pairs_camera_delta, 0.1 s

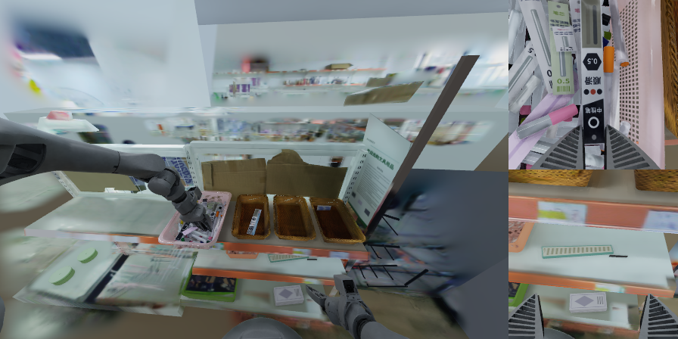R 275 472 584, 0 32 95, 100 -3 1, 119. L -227 284 713, 24 74 63, 97 -16 -17, 24. Base. Camera 676, -1 -85 -52

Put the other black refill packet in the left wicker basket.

L: position x=+2 y=-19 z=-13 rotation rx=+0.8 ry=+0.6 rz=+2.5 grip=-5 | base forward=+0 left=+0 turn_left=+0.0
